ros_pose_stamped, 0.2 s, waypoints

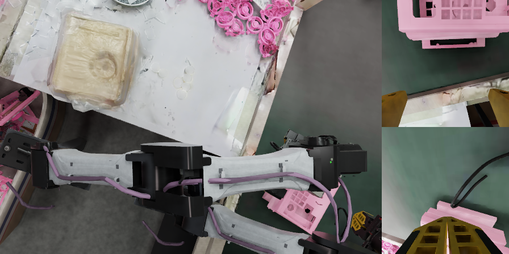R 110 -603 101, 33 1 -94, -94 8 -33, 0. L 168 -337 104, -8 -31 -95, -98 21 1, 94. Camera 121 59 764, 8 -23 -97, 33 -91 25
right_pose: {position: {x: 0.1100, y: -0.6033, z: 0.1011}, orientation: {x: -0.670, y: 0.723, z: -0.111, w: 0.127}}
right_gripper: {position: 0.0000}
left_pose: {position: {x: 0.1681, y: -0.3371, z: 0.1044}, orientation: {x: 0.620, y: -0.768, z: 0.100, w: 0.130}}
left_gripper: {position: 0.0944}

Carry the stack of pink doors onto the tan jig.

right_pose: {position: {x: 0.1100, y: -0.6006, z: 0.0826}, orientation: {x: -0.671, y: 0.722, z: -0.114, w: 0.124}}
left_pose: {position: {x: 0.1674, y: -0.3506, z: 0.0866}, orientation: {x: 0.620, y: -0.767, z: 0.102, w: 0.131}}
